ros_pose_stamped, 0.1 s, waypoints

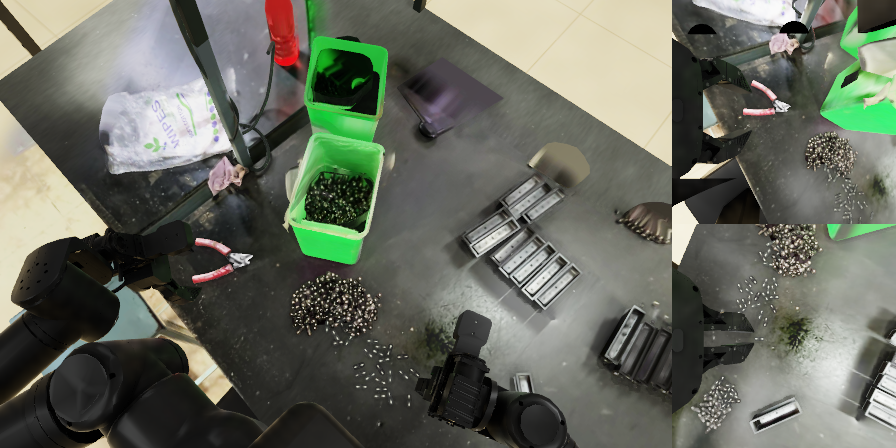R 280 -92 55, 0 1 -100, 32 -95 -1, 21. L 131 421 91, 28 -6 -96, -52 -85 -10, 74. Camera 145 39 991, 27 24 -93, 67 -74 0
right_pose: {position: {x: 0.2803, y: -0.0918, z: 0.0554}, orientation: {x: -0.987, y: -0.162, z: 0.002, w: 0.003}}
right_gripper: {position: 0.0209}
left_pose: {position: {x: 0.1308, y: 0.4206, z: 0.0909}, orientation: {x: -0.950, y: 0.274, z: -0.146, w: 0.013}}
left_gripper: {position: 0.0741}

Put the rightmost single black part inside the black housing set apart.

right_pose: {position: {x: 0.2813, y: -0.0928, z: 0.0544}, orientation: {x: -0.986, y: -0.165, z: -0.003, w: 0.003}}
right_gripper: {position: 0.0214}
left_pose: {position: {x: 0.1305, y: 0.4210, z: 0.0915}, orientation: {x: -0.948, y: 0.281, z: -0.148, w: 0.014}}
left_gripper: {position: 0.0753}
